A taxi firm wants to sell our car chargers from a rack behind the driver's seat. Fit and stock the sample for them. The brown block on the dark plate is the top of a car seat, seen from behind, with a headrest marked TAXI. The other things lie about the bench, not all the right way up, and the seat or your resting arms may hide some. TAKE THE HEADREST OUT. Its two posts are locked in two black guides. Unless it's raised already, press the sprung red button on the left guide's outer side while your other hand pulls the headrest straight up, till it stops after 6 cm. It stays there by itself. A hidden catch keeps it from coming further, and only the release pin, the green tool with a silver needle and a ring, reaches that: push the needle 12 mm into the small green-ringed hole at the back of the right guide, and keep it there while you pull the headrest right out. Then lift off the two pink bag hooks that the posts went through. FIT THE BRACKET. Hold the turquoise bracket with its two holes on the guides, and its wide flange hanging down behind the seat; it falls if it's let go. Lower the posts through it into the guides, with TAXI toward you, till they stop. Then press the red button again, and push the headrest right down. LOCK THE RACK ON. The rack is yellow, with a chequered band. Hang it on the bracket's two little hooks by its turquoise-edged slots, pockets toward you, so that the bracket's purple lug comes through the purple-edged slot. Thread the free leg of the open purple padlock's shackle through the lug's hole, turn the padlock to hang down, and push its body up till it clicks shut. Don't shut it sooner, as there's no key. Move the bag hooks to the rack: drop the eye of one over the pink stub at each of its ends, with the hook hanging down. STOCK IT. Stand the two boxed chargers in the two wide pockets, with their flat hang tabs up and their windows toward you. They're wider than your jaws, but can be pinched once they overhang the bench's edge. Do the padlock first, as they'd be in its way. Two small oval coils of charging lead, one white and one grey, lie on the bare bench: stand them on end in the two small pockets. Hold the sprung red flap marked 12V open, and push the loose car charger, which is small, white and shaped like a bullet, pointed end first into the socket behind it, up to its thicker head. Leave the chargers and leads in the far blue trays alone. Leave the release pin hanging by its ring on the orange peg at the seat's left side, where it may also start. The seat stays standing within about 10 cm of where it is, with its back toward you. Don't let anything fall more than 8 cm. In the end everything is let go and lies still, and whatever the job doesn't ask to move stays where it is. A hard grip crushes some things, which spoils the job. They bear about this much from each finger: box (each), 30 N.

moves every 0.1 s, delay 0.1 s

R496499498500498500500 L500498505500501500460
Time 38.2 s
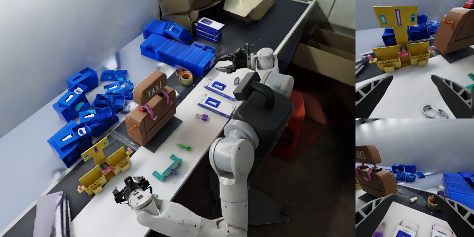C551 R554742544405527517519503598083e623763467 L443773383458559569585499553082e545748320

R492497495500497500500 L501496509501502500460
R482493490500493500500e514493511 L502491521502505501460
R475490485500489500500e517490518 L503488531503506501460
R466490479500484498500 L504482544505509502463
R458484475500481499500 L504479552505511502479
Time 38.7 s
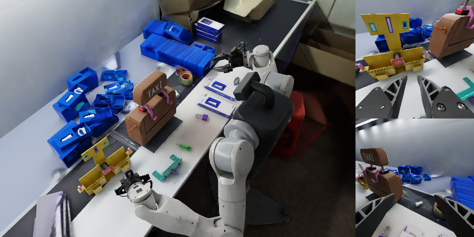C551 R544739538404527502503503600083e625760474 L444768395464555575589498545003e539749322

R452478472501479500500e500482543 L505478556505512502500
R451476471502479499500e498477547 L505478558506512502500
R451478470503479497500 L505479559506512502500
R450476470503479498500 L504480559506512502500
R450475469503479498500e475466549 L505482559506512502500
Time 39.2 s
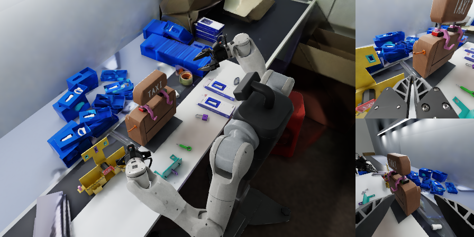C551 R518727523410530467466500594083e619749496 L447757426480545587597497523000e524752330

R450475470503480498500e471461547 L505483559505512502500
R451480471504480496500 L505485557505511502500e466499527
R450480469504480496500 L505487554505510502500
R450481470505482497500 L505491545504509501500
R450483469504483497500e443462516 L504493538503507501500
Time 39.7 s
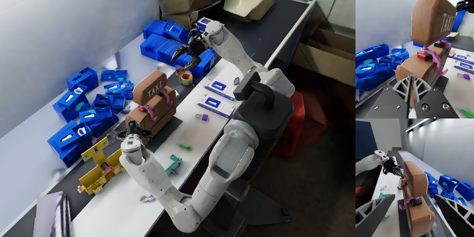C551 R493716507429537440435498576083e598733513 L451750454497537593600499504000e509752343

R456488472503486496500e451463510 L502496528502505501500
R462493477503488496500 L503497521502504501500
R469496481502491497500 L501498512
R475497485501493497500 L501499506
R484498490501496498500e485480501 L500500502
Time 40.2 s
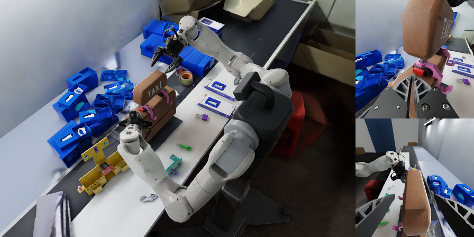C551 R475713495445543428421500561083e577719516 L452748463502534594600500498000e504752350

R489499494501498499500e495482504
R496502500
hold
hold
hold
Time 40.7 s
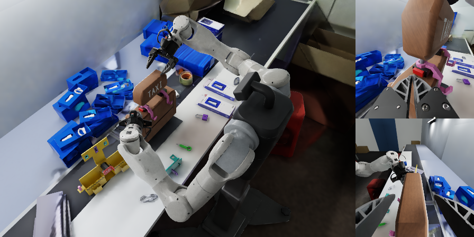C551 R472712493447544428419500559083e574715516 L452749464502534594600500498000e504752351

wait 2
R500504500
R499508499
R498517496
R498523495e507504502
R498525494e507503502
R499525496
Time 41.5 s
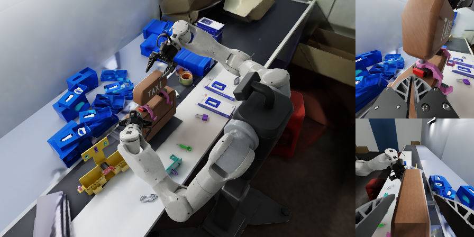C551 R471720493446544428420500560083e575717516 L452749464502534594600500498000e504752351

R499517495
R499512497
R500505498
R500503498
R500501498
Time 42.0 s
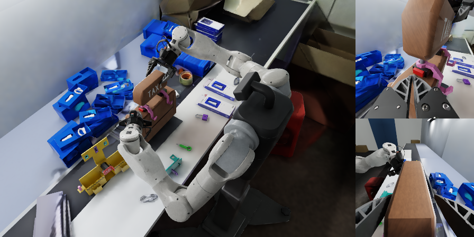C551 R470725492447544428420500559083e576718516 L452749464502534594600500498000e504752351

R500501498
hold
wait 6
R500500500500500500460
R500500500500500500460
R500500500500500500460
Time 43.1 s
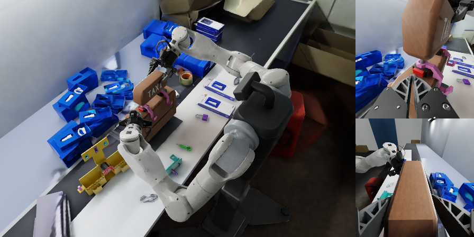C551 R471725491447544427419500559060e576719516 L452749464502534594600500498000e504752351

R499500501500500500460
R499500501500500500460
R499500501500500500460
hold
hold
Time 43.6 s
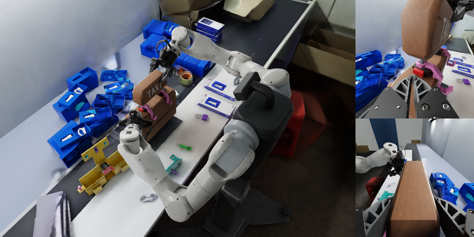C551 R471725491447544427419500559060e576719516 L452749464502534594600500498000e504752351

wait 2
L501500502
L502499504
L502499503
L502499503
L502499504
L503498505
L502498504
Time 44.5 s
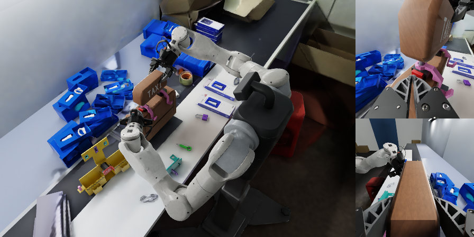C551 R471725491447544427419500559060e576719516 L453748466502534594600500498000e504753352

L503499504
L503499504
L503499504
L503499504
L504499505
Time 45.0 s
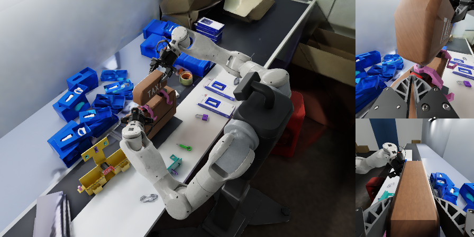C551 R471725491447544427419500559060e576719516 L453748467501535594600500499000e504753353

L505499504
L505499504
L505499504
L505499503
L500500500500500500500
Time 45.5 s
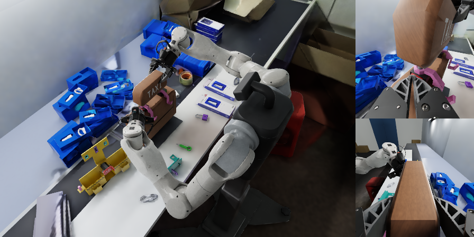C551 R471726491448544427419501559060e576718516 L453748468500535594600500500000e504753354

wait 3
R500499500 L502500501
L502500502
R501499499 L502500502
L502500501
R501498500e505494504 L502500501
R501497500e505492505 L502500501
R501496500 L502500501
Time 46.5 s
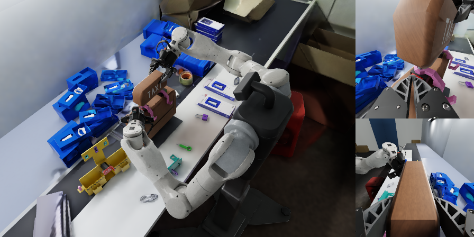C551 R471726491447544427419500559060e577717516 L453749468500535594600501500000e504753354

R501494500 L502500501
R501490500 L502500501
R501487500 L502500501
R501486500 L501499500
R501486500e502489504 L501499499
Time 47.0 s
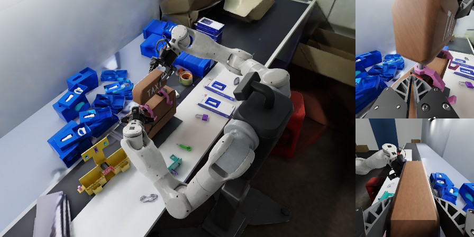C551 R471723491447545428419500559060e577715517 L453749469500535594600501500000e504753354

R501486500e503488504 L500499497
R501486500 L499499495
R501488500 L497499493501501500500
R501488500 L496499491
R501488500 L494501491
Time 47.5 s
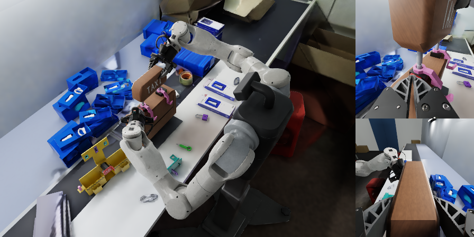C551 R471717491447544428419500559060e577711518 L453748467502534594600500498000e504753353

R501488500 L495501493500500500500
R501488500 L496501495
R501487500e502488503 L495500495
R501487500e502488503 L496499497
R501488500 L496500497
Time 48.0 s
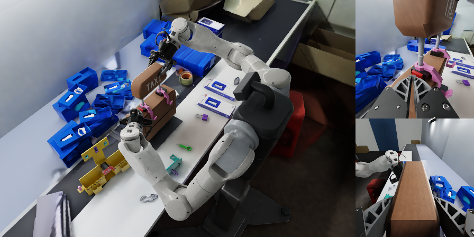C551 R470713491447544428419500559060e576708519 L452748465503534594600500497000e504753352

R501490500 L497500498
R501492500 L497500498
R501495500 L498500498
R501497500 L499500499
R501498500
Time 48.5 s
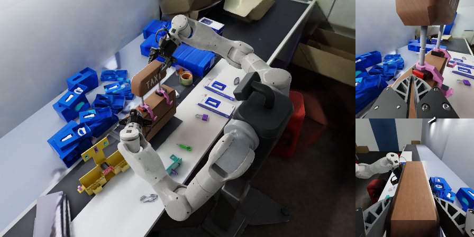C551 R470710491447544428419500559060e576706519 L452748465502534594600500498000e503752352

R501498500
hold
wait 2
L496500495
L493500491
L489500482498501501500
